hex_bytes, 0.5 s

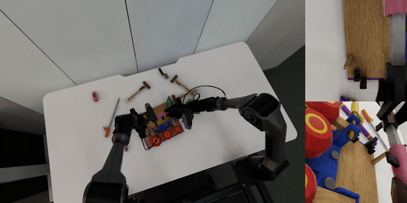R 79 809 201, -94 35 -7, -31 -72 62, 21. L -48 811 146, 20 97 15, 43 5 -90, 22. Camera 916, 0 95 31, 100 0 0

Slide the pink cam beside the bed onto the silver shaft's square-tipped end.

8008008007FA806800FFF89C7FD82D800800800FFF
